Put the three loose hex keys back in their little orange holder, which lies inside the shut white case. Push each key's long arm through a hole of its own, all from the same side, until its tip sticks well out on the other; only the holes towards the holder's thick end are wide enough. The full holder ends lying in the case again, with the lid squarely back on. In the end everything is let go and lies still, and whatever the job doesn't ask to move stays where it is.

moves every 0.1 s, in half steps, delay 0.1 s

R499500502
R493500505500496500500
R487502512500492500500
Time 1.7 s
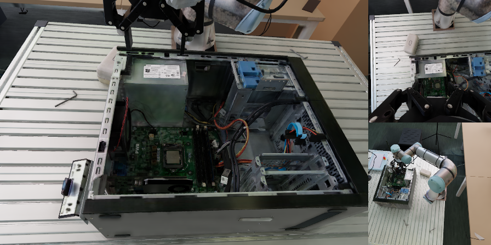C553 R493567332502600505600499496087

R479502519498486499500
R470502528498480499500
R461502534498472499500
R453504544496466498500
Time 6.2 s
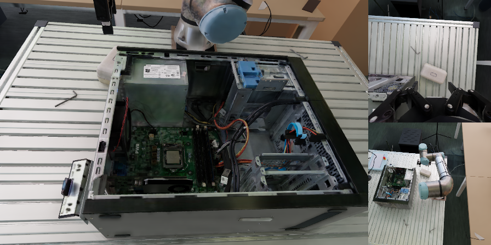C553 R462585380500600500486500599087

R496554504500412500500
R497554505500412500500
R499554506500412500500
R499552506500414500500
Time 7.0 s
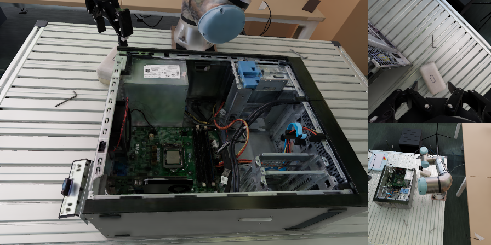C553 R461598382500600500421500561087

R504538506500436500500
R504532504500444500500
R503528504500452500500
R504522502500462500500
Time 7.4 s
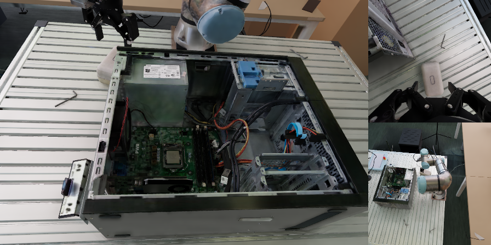C553 R461602383500600500409500541087

R504516502500474500500
R502512501500484500500
R502506501500490500500
R502504501
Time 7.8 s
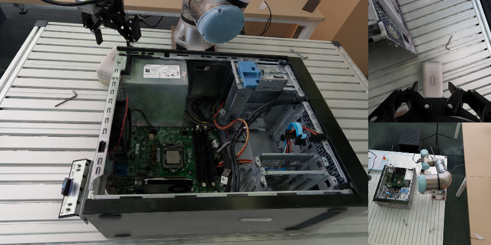C553 R461604383500600501404500529087

hold
hold
hold
hold
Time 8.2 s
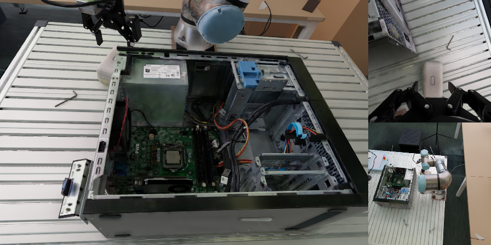C553 R462604383500600501404500527087

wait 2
R498514499
R497548496
R497580496
R499586497
R502570496
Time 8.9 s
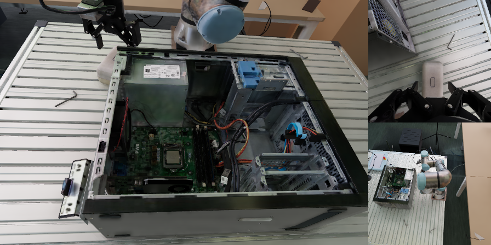C553 R461610383500600501404500527087

R503546499
R503526499
R503512499
R501506498
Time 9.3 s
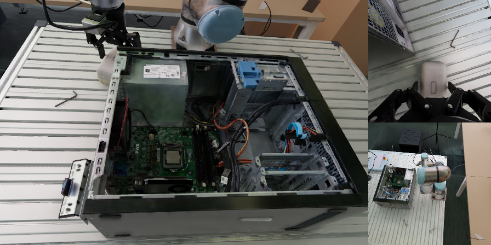C553 R461616383500600501404500527087

hold
hold
hold
hold
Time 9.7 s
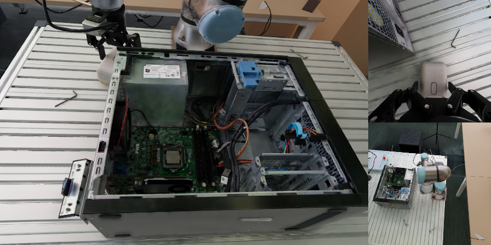C553 R461616382500600501404500527087

hold
hold
R500498500500500500478
R499498502500500500478
R499498502500500500478
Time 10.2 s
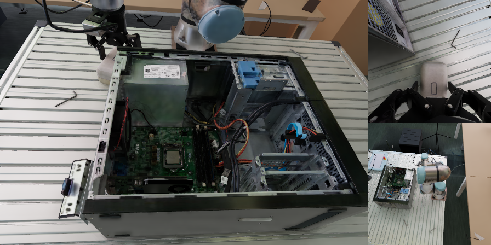C553 R462616382500600501404500527087

hold
R499498502499500502488
R500500500499500502490
R500500500499500502490
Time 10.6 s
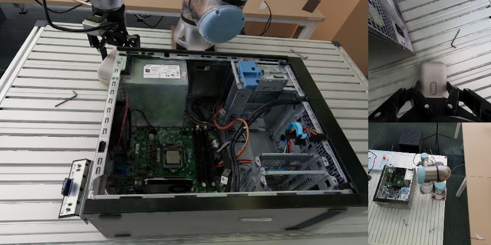C553 R462616382500600501404500527076

R500502500500500500490
hold
hold
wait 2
R500486500
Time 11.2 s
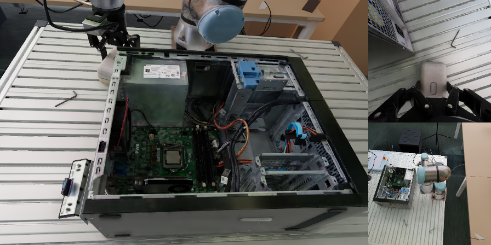C553 R462616382500600500404500527076

R500470500
R478438516
R456408534
R436388551
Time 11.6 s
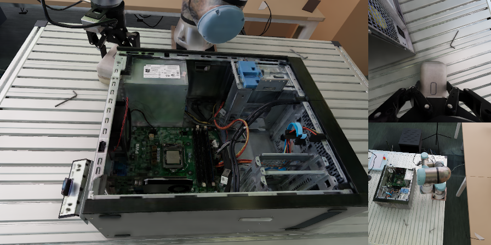C553 R461613383500600500404500527076

R422374562
R439400550
R457428537
R476458521
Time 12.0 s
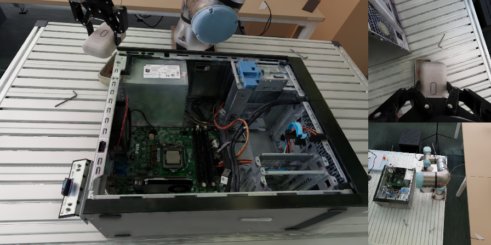C553 R453600389500600501404500527076

R488478510
R494488504
R497494501
R499496502
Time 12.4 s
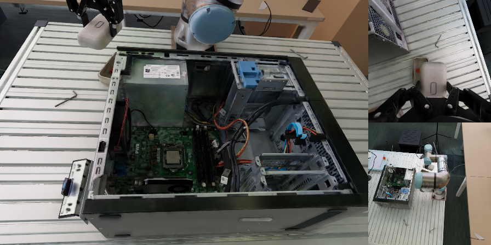C553 R451596391500600501404500527076

hold
hold
R491512504
R469544522
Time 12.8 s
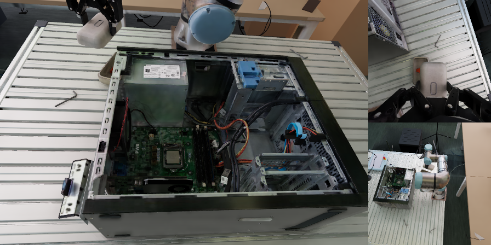C553 R451596391500600500404500527076

R441586546
R426628572
R420654592
R432656596
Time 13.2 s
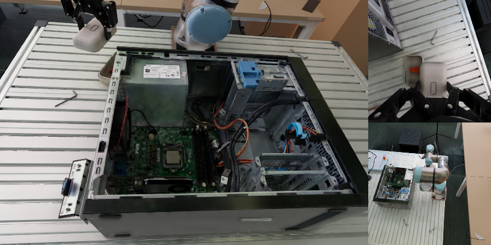C553 R444604396500600500404500527076

R451632583
R473594558
R488558537
R497532519
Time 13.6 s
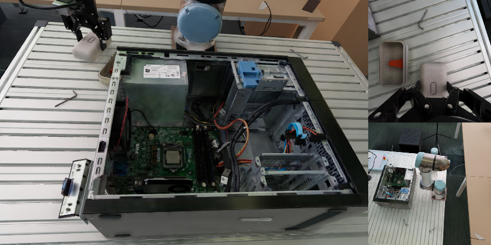C553 R437620406500600500404500527076

R500516509
R501510503
R502506501
R503504499
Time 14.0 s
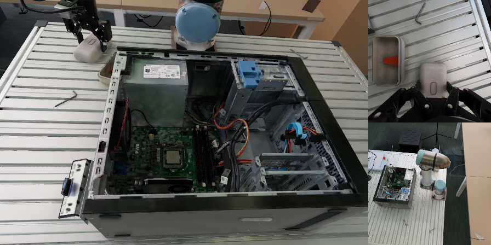C553 R437622408500600500404500527076

hold
hold
hold
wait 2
R500498500500500500514
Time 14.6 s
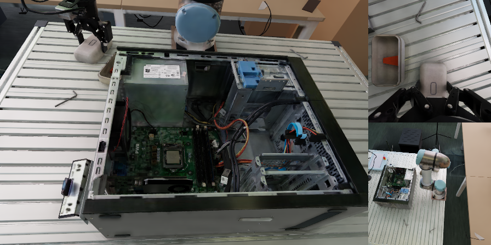C553 R437623408500600500404500527076

R500498500500500500512
R500498500500500500512
R498498499500500500512
R498500499500500500509
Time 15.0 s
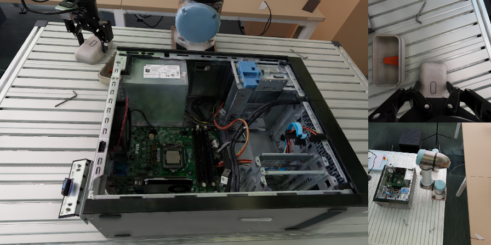C553 R437623408500600500404500527083

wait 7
R500472500
R500444500
R512422486500512500461
R523410471499526502461
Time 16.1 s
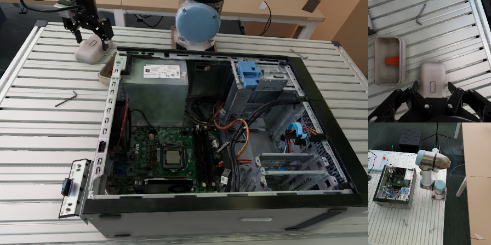C553 R437619407501600500404500528088

R535406457499540502461
R542404447499548502490
R535426457500586500472
R525450468500622500487
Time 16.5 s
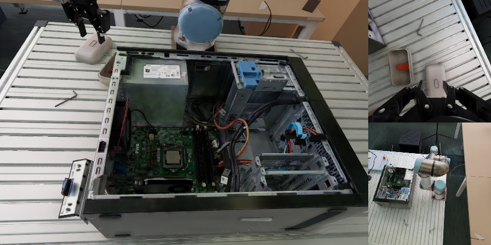C553 R440610403500600500409500541055

R516470481500654500500
R509484491500674500500
R504492497500686500500
R503496499500694500500
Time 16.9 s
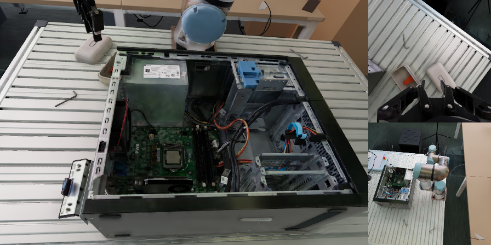C553 R443605400500600500445500584048

R502498501500654500500
R502498501500612500500
R500498500500572500500
R500498500500540500500
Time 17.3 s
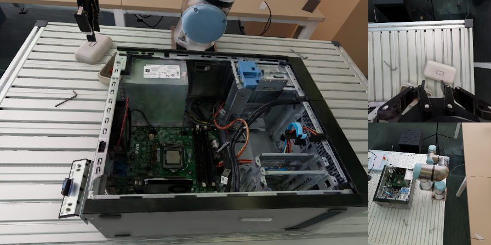C553 R443605400500600500505500600048

R510504489500522500500
R536516460500516500500
R571532426500516500500
R604546400500518500500
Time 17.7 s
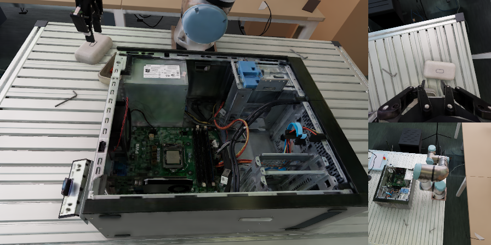C553 R444605398500600500518500598048

R621552393502520501500
R611546408502518501500
R582532439502512501500
R552520463500508500500
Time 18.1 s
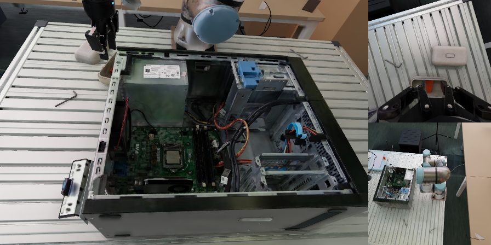C553 R458612385500600500526500597048

R529510483
R515504492
R508502497
R505500498
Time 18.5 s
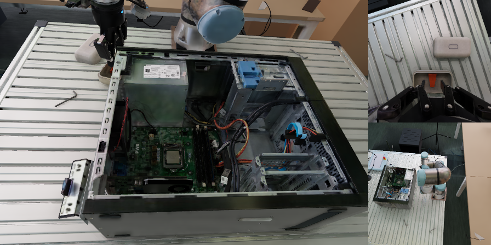C553 R461613383500600500528500596048

hold
hold
hold
hold
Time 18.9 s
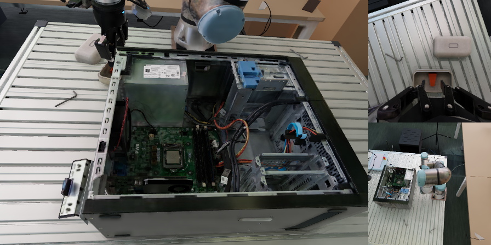C553 R462613382500600500528500596048

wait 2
R498520499
R501552498500498500500
R503570499
R503562499
R504544500
R503524499
